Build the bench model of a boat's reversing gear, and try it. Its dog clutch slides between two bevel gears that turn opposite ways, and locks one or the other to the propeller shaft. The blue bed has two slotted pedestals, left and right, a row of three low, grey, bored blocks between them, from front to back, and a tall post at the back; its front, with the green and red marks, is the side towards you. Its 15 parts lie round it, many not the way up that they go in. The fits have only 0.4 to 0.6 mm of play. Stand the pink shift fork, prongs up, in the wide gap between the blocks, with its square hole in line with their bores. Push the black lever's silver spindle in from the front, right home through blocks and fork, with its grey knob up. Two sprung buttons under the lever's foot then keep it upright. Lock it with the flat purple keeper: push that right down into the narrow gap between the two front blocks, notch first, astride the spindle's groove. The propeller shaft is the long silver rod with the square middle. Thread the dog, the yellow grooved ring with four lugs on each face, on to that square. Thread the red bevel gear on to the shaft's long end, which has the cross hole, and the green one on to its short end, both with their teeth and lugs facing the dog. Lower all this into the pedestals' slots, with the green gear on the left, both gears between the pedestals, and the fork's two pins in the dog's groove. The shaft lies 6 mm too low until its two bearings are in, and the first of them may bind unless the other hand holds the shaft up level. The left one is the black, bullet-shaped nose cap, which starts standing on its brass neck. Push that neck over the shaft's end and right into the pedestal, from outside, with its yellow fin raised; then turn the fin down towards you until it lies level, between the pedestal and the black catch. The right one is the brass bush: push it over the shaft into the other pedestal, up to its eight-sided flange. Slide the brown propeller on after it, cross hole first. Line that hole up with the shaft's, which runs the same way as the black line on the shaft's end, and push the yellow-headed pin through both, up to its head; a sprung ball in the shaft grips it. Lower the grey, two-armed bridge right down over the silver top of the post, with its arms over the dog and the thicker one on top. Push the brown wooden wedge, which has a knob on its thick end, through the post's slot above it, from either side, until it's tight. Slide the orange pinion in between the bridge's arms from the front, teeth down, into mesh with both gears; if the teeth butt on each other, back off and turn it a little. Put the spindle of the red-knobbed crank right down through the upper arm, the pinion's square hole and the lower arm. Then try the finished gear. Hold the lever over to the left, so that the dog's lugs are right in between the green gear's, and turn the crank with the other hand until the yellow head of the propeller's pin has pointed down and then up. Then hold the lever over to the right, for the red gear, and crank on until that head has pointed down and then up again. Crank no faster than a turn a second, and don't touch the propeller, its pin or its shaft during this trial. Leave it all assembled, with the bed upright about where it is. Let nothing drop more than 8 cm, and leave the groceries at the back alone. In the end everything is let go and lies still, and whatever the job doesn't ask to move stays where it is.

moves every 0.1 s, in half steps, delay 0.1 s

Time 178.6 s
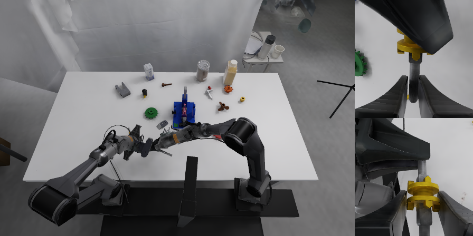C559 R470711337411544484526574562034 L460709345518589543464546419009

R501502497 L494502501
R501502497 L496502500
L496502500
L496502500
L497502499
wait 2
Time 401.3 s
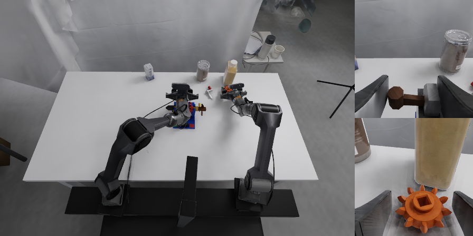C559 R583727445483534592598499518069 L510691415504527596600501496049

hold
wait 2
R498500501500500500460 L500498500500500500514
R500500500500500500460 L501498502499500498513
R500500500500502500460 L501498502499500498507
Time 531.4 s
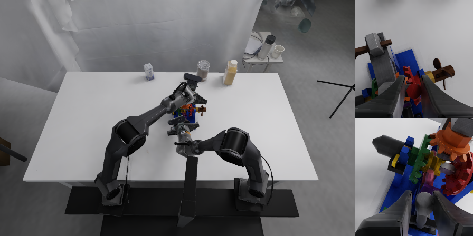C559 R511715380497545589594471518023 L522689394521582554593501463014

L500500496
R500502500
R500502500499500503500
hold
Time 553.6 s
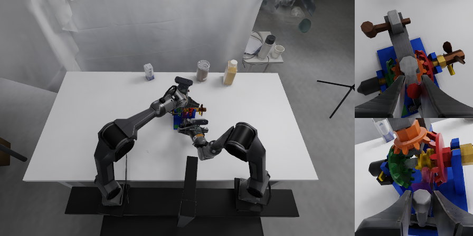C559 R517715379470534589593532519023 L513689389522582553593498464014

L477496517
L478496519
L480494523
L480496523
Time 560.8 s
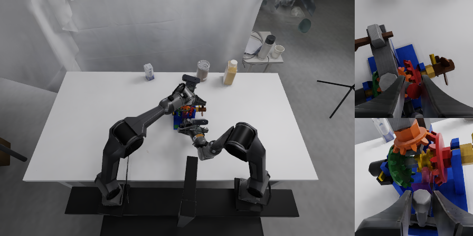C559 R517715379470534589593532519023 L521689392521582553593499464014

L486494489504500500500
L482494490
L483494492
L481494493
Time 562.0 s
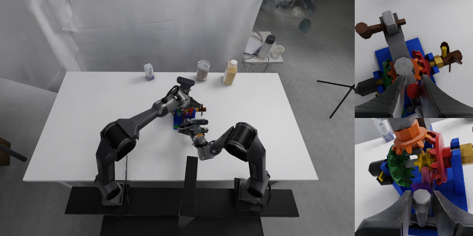C559 R517715379470534589593532519023 L515689389521582553593499464014

L476496505
L477496508
L475496514
L474496516
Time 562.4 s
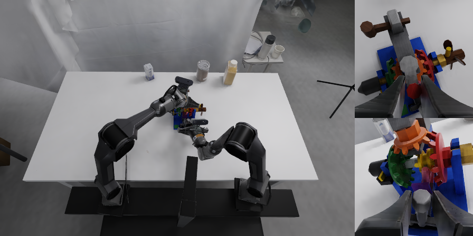C559 R517715379470534589593532519023 L513689389522582552593499463014

L473496519
L500500500500500500500
L500500500
hold
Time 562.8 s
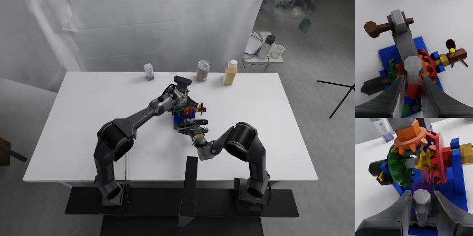C559 R517715379470534589593532519023 L512689390522583551593498463014

hold
L493498503
L488496508505498502500
L484494509505496502500
L483494510505496502500
L482496513
L480496518
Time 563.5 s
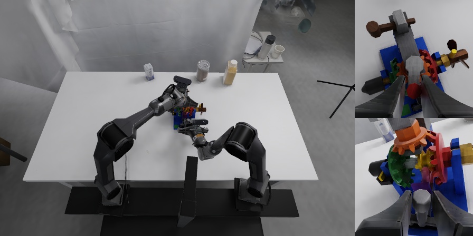C559 R517715379470534589593532519023 L512689390522583552593499464014

L478496523504500500500
L479498527
L500500500500500500500
L500500500
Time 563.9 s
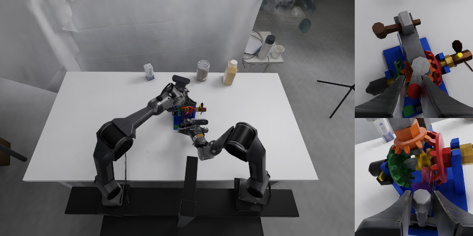C559 R517715379470534589593532519023 L510689391521583552593499464014

hold
hold
L505502497
L510502493503502501500
L512502492505502502500
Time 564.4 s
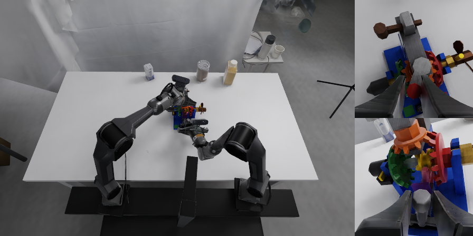C559 R517715379470534589593532519023 L510689391521583552593499464014

L514502491
L515504493502500504500
L511502495500500500500
L505500497
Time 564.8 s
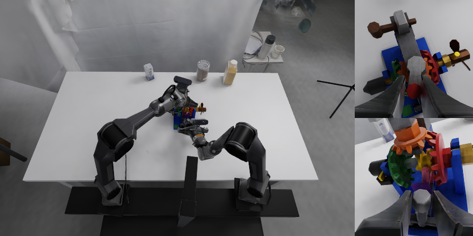C559 R517715379470534589593532519023 L512689390520582553593500464014

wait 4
L496500502
L491498504501500497500
L487496506
L489496505
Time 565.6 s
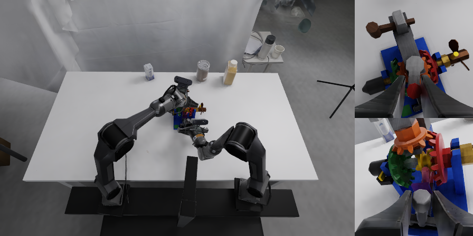C559 R517715379470534589593532519023 L512689390520582553593500464014

L487496510
L488496512
L488496517
L489496518
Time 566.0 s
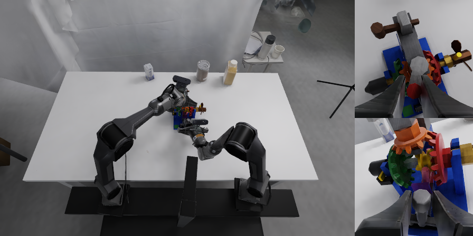C559 R517715379470534589593532519023 L511689391521583553593499464014

L490498520
L500500500500500500500
L500500500
hold
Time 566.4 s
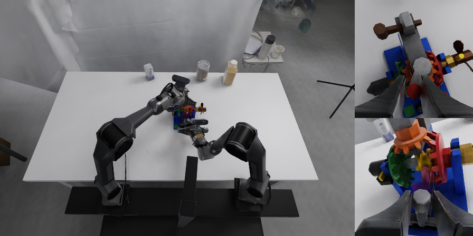C559 R517715379470534589593532519023 L510689391521583552593499464014

hold
L502500499
L506498495504500500500
L506498495
L510500493
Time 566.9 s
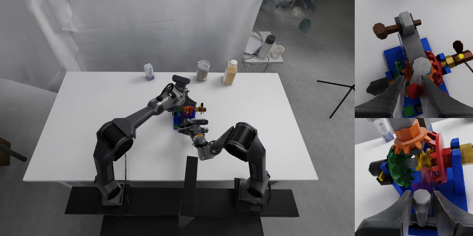C559 R517715379470534589593532519023 L510689391521583552593499464014

L514502491
L512502492501502502500
L515504493
L515504495
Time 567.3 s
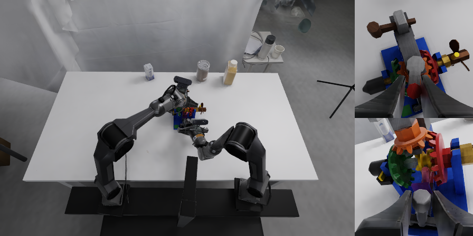C559 R517715379470534589593532519023 L512689390521582553593500464014

L512502497
L510502498
L510502498
L508500498
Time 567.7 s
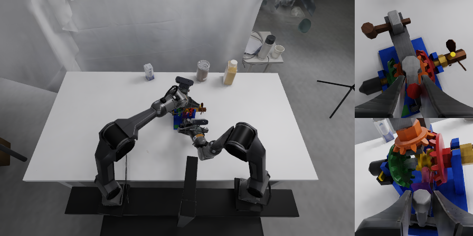C559 R517715379470534589593532519023 L514689389520582553593500464014

L506500499499500498500
L506500499
L506500499
L506500499
L504500500
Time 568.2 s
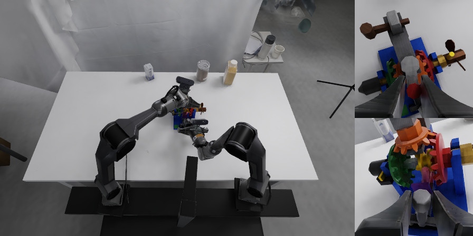C559 R517715379470534589593532519023 L514689389520582553593501464014

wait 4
L496498502
L490496502501500497500
L485494505
L486494502
L482494504
L478494506
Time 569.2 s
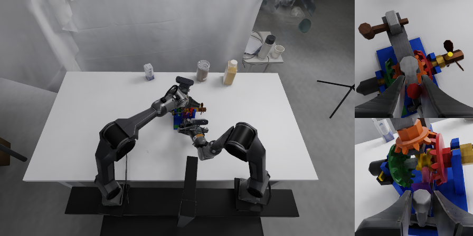C559 R517715379470534589593532519023 L514689389522582552593498464014

L473496508
L474496510
L475496514
L479496516
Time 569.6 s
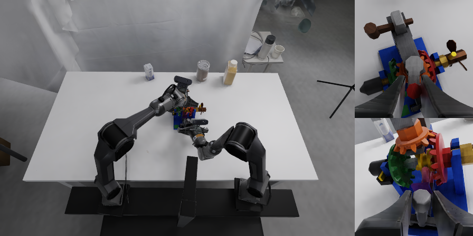C559 R517715379470534589593532519023 L512689390522583552593498464014

L479498521
L500500500500500500500
L500500500
hold
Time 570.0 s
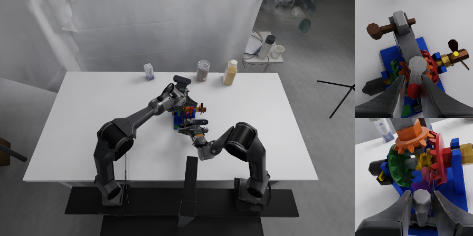C559 R517715379470534589593532519023 L512689390522583551593498463014

L497500503
L492498506
L486496509503498501500
L483496510505498502500
L479494512505496502500
L477494513507496501500
L478496519
L480498523504500500500
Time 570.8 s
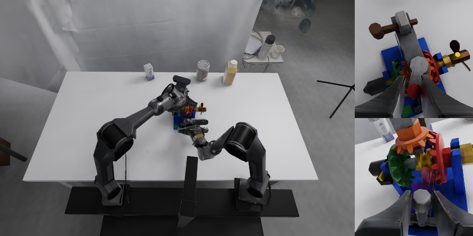C559 R517715379470534589593532519023 L511689391522582552593499464014

L482500528
L500500500500500500500
L500500500
hold
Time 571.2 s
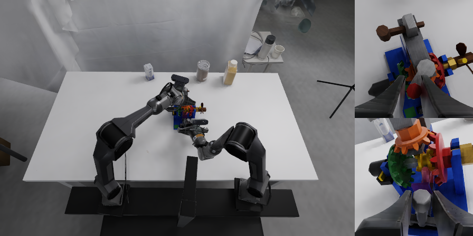C559 R517715379470534589593532519023 L509689392521582552593499464014

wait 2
L498500496501500502500
L502500490502502504500
L502500486
L507500486
L508500488
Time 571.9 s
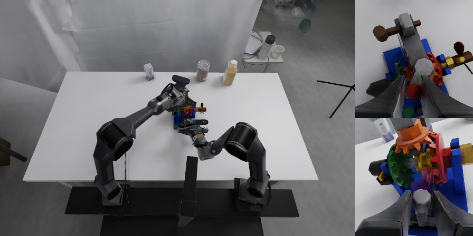C559 R517715379470534589593532519023 L510689391521582553593499464014

L507500490
L504500494
hold
hold
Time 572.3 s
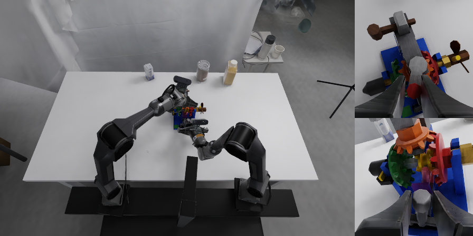C559 R517715379470534589593532519023 L512689390522582553593499463014

hold
hold
hold
hold
hold
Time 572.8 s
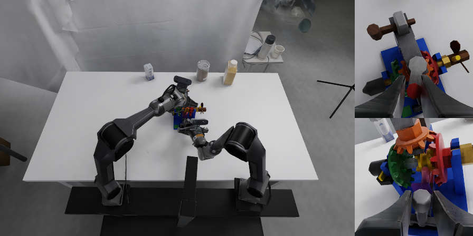C559 R518715379470534589593532519023 L512689390521582553593500463014

hold
L493500503
L487498506
L484498509499500498500
L483498510
L484496508
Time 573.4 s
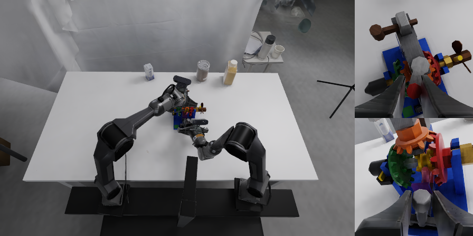C559 R518715379470534589593532519023 L511689391521582553593500464014

L489498509
L492498512
L493498519
L493500523
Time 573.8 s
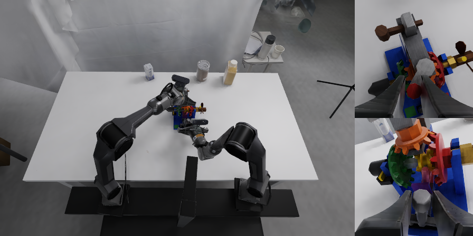C559 R518715379470534589593532519023 L509689392521583552593499464014

L494500520
L495500513502500499500
L495500504
L497500503
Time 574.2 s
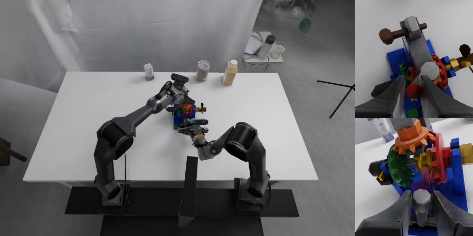C559 R518715379470534589593532519023 L509689393521583552593500464014

L497500503
L497500503
L497500503
L497500503
L497500503
L497500503
L497500503
hold
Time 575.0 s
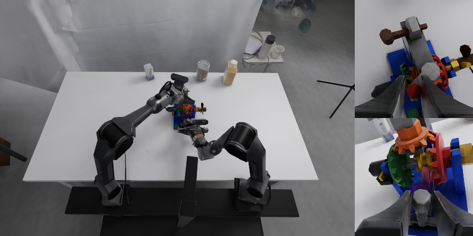C559 R518715379470534589593532519023 L509689393521583552593499464014

hold
hold
hold
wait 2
R491496500500500496500 L500500500501498502514
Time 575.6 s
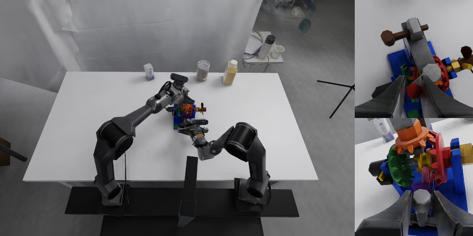C559 R518715379470534589593532519023 L508689394521582553593499464014

R484490499499500494500 L500500500501498502513
R479490498500500485500 L500486491500500500506
R477490497499500478500 L504472480
R472488497499498474500 L501458478499498498500
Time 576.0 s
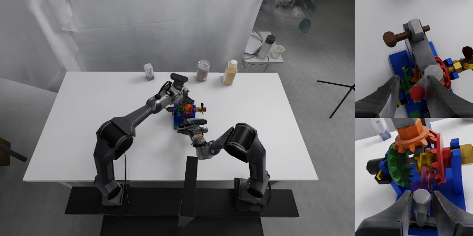C559 R517716379475537590596525516023 L508688394520582553593501464027

R470484496500496471500 L499444478498496496500
R467486495500494471500 L497458512501484493540
R464488494502492471500 L496476544503474492540
R464488494503492477500 L502492565506464489525
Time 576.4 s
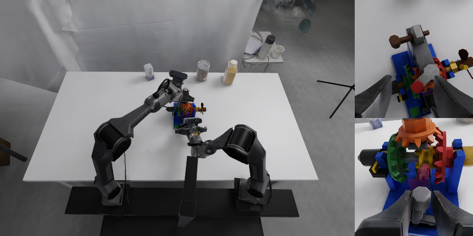C559 R517717379484543589599508514023 L508681395520581556595498469062

R467490495502492481500 L502506576506460489506
R472492496502492490509 L503508578505458487500
R472490496502492495509 L504506575505460487500
R478478486504492500505 L506508557505470487500
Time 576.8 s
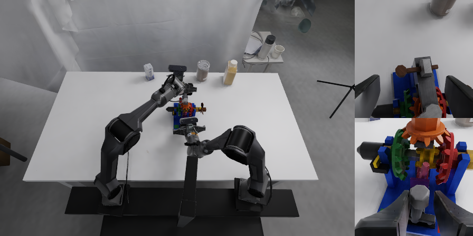C559 R516717379487544589599499514029 L509683406514578561599493487068

R484464474507494501500 L507512539506480489500
R489454457508494503500 L504524518502490495500
R491446447508494503500 L503530507
R490454459508494503500 L502524504
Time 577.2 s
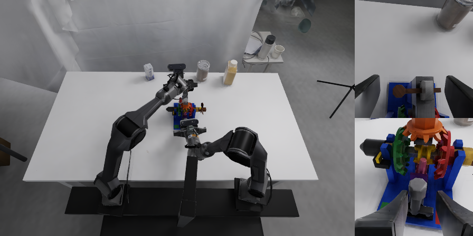C559 R518715374488545589599499514031 L509687412511576564599489497068

R487452466505494502500 L503524501
R484450470505494502500 L503518501
R485450472505494502500 L503518501
R484454474505494502500 L504516500
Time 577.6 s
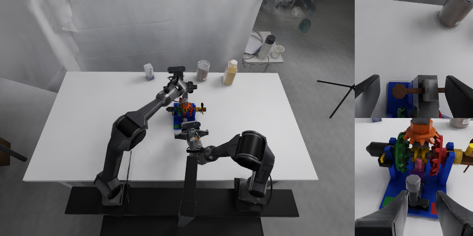C559 R518710369488545589599499514031 L509690412510576564599489498068

R484464483507492501500 L504510500
R483466486508492503500 L504508500
R483464486506492504500 L504510500
R483462486506494504500 L504512500
